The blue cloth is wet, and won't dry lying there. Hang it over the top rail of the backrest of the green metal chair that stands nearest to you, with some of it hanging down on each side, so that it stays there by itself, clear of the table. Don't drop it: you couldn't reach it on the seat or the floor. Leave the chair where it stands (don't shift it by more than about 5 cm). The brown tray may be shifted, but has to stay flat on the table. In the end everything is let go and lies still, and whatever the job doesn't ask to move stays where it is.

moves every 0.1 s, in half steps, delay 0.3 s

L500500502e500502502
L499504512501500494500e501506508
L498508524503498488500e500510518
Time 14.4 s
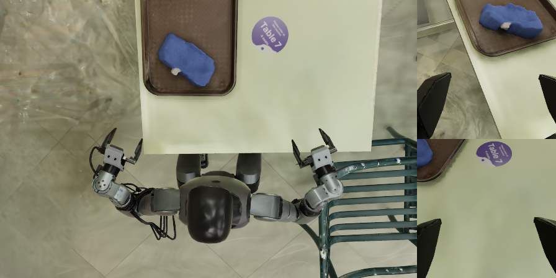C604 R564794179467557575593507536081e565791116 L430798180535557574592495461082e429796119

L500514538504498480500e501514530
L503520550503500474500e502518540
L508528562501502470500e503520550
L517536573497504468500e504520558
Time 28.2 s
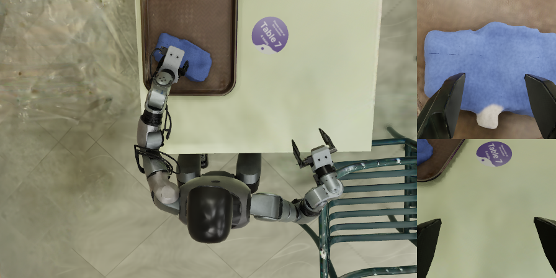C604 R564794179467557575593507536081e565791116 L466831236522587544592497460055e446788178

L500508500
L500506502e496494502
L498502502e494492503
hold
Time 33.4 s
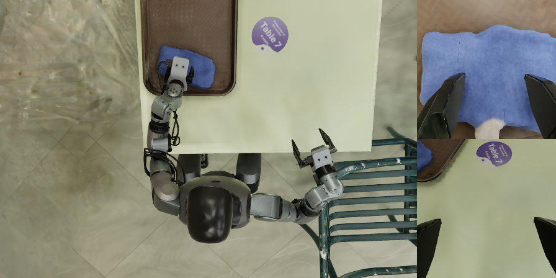C604 R564794179467557575593507536081e565791116 L469832231512585551597501476068e449797172

L486500505493502489500
L487500507493502489500
L484500506495502492500
L484502504495500494500
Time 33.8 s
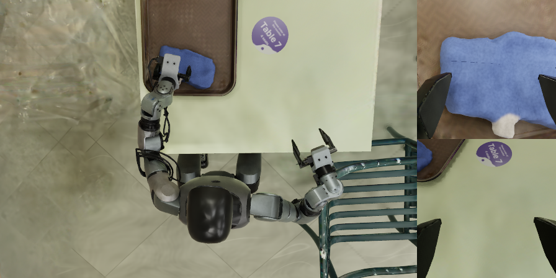C604 R564794179467557575593507536081e565791116 L464831232517586548597494477081e444793174

L484502504495500494500
L484500506495500494500e482476504
L484502506e482476504
L492502503497500494500
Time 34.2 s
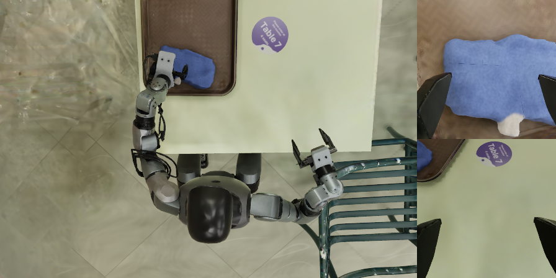C604 R564794179467557575593507536081e565791116 L462830233521586545596489476081e442790175

L498504500495502492500
L494500503497500494500
L490500503498500496500
L488502503
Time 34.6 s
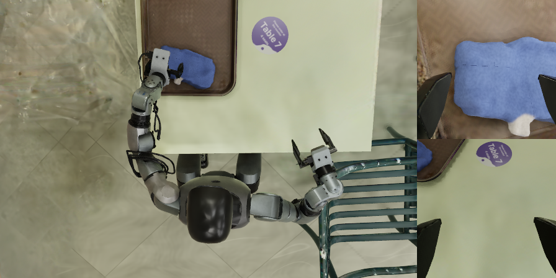C604 R564794179467557575593507536081e565791116 L459830234522587544596487476081e439786175

L486500503498498498500
L488500503
L488500503498498498500
L488500503498500498500
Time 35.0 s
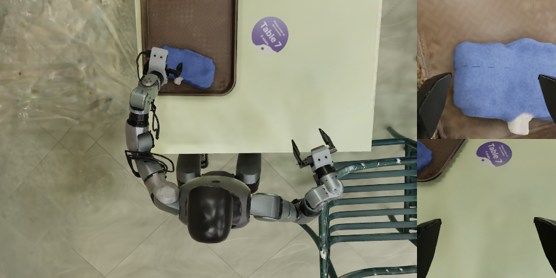C604 R564794179467557575593507536081e565791116 L458829235526587543596483476081e439784176

L488502503498500498500
L488502501
L488502501500498498500
L488500503
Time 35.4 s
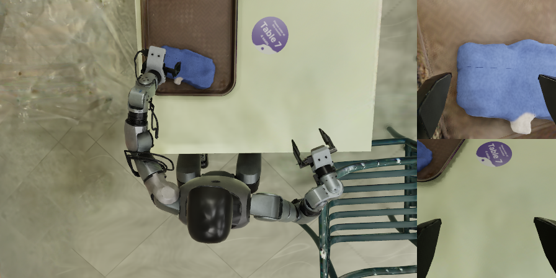C604 R564794179467557575593507536081e565791116 L457829235528587542595481476081e439783177

L488498505498498496500
L488500503
L490502501
L492504499
